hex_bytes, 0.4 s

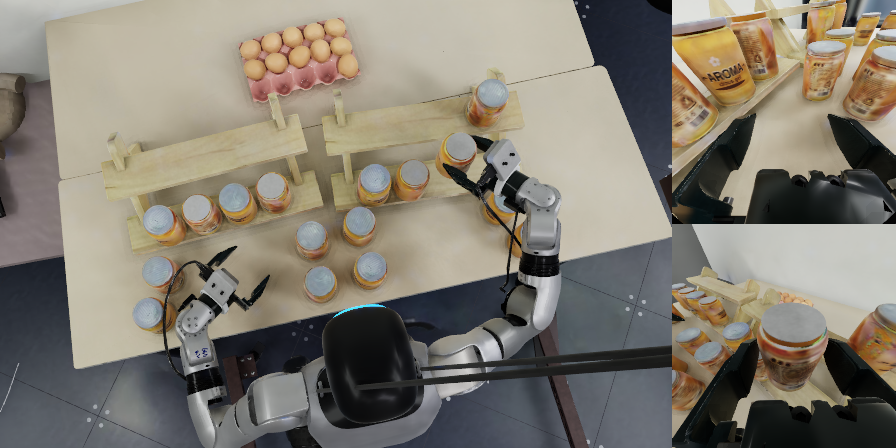R 222 1065 395, -74 27 61, 64 0 77, 64. L -168 1213 220, 60 29 74, 76 10 -65, 82. Camera 1270, 0 97 24, 100 0 0

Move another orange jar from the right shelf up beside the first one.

85390B9315938048C3BA9800800800800800800000
